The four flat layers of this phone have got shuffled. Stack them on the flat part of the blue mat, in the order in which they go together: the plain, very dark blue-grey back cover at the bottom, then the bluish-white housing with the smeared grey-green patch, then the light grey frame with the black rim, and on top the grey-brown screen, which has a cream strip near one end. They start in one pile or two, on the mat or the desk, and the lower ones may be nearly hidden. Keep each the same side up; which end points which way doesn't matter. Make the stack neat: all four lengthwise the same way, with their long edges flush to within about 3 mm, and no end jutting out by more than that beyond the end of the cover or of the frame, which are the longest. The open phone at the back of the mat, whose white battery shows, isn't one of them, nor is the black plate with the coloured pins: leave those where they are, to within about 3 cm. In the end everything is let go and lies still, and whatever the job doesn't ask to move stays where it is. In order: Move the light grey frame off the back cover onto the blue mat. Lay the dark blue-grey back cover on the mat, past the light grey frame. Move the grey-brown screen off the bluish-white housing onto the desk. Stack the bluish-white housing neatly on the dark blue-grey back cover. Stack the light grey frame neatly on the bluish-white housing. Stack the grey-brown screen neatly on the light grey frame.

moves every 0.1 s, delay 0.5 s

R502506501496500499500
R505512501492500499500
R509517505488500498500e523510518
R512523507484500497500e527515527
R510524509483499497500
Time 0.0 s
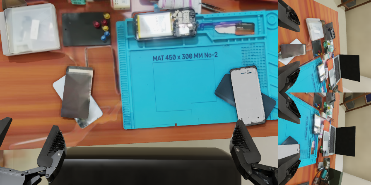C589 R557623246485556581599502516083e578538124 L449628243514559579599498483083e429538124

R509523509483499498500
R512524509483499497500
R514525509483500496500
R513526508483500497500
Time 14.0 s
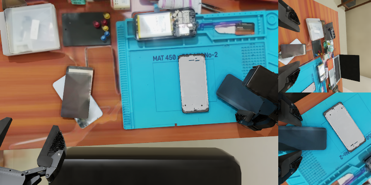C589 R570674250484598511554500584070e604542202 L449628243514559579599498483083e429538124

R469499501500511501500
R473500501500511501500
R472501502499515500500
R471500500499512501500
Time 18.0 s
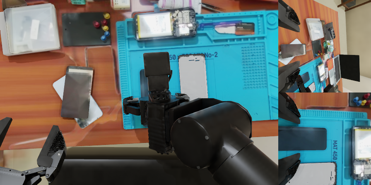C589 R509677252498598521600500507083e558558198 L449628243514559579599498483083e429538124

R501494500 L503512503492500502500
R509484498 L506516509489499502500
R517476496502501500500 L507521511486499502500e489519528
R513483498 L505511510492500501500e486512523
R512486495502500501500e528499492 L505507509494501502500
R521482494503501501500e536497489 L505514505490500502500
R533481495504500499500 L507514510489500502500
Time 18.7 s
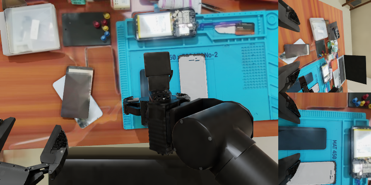C589 R510675251499598521600500507083e560558197 L450632243513567573599499484083e428540126

R514488495 L504507509494500501500
R513487496502500501500 L505508508494499501500e497510521
R522482494503501501500 L504516504490499502500e499513528
R532481493503501500500 L505515510490500502500
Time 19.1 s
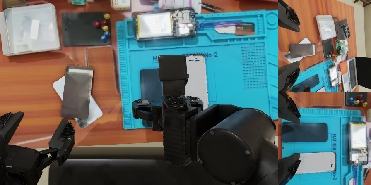C589 R518667250499597524600500505083e572559192 L451639244511578561599499484083e426545135

R516488496 L503508508494500501500
R515487497502501501500 L504508508494500501500
R522483495503501501500 L504515505490500502500
R532482493504501499500 L506516509489499502500
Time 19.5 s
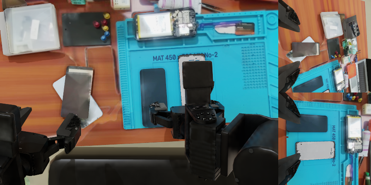C589 R527661248499596528600500505083e584557187 L453645246508586551599499486083e427551144

R517488496 L504508508494499501500e501506526
R516488495502501501500 L505508508494500501500e499504526
R522483495503501501500 L502515505490500502500
R531481493503501500500 L506516509489500502500
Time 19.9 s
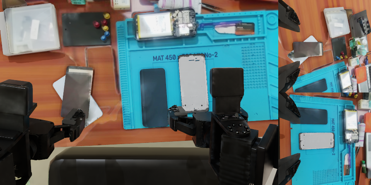C589 R537655247499595531600500504083e594553182 L454650248506592539599499486083e429556154

R516487496 L505509508494500501500
R516491496502500500500e510490488 L504508508495500501500
R518491495503500500500e512488486 L503512504492499502500e502499531
R522493494 L504510506492499502500e501497534
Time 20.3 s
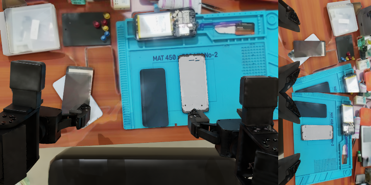C589 R546649245499594535600500502083e604548177 L455656249504596527599500487083e431559166

R516494497502501500500 L502508507494500501500
R512495498 L501506506496500501500
R507498497 L502503503
R506499499 L502503502498500500500
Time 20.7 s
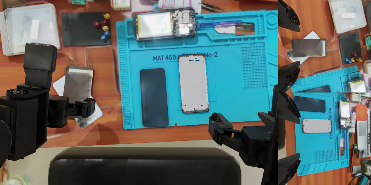C589 R555644243499592538600500502083e611542173 L457661251502599515599500487083e435560178

R507499499501500501500 L501504501497500501500e495496517
R508499499 L502504503497500501500e494495519
R507500498 L499504503497501501500
R506500499501501500500 L500503503
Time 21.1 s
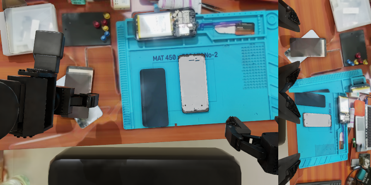C589 R562642242500592540600499501083e616537170 L457664253501600507599500488083e435559188

R507500499 L502503503498500500500
R505500499 L502503502
R503500500 L501500502e497497509
Le496497506
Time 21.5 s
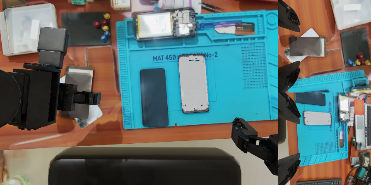C589 R565642241499591541600500501083e618535169 L458666253500600503599500488083e435558193

L498500500
L499500501
hold
hold
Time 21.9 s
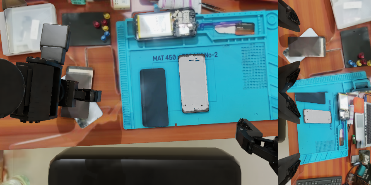C589 R567642241500591542600500500083e619534168 L458667254500600500599500488083e435557197

hold
hold
hold
hold
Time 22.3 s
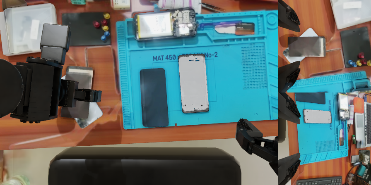C589 R567642241500591542600500500083e619534168 L458667254500600501599500488083e434557198

hold
L499509501499500501500
L499516502
L501516502
L501512502
L501510501
L501508501
L501507500e499497507
L501506500e498497507
